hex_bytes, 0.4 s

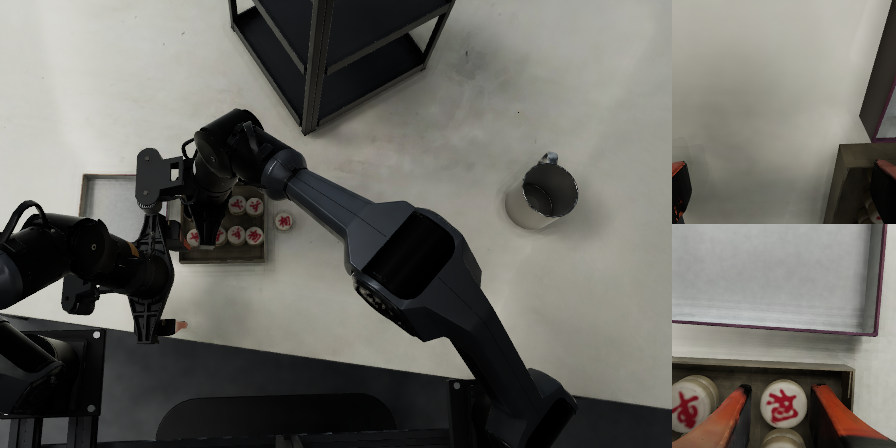R -123 841 265, -28 96 -4, -5 3 100, 35. L -141 828 145, 32 95 3, -2 -3 100, 100. Camera 858, 9 96 28, 100 -9 0

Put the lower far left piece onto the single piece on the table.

8077FA80180D7ED821DAB800800800800800800000
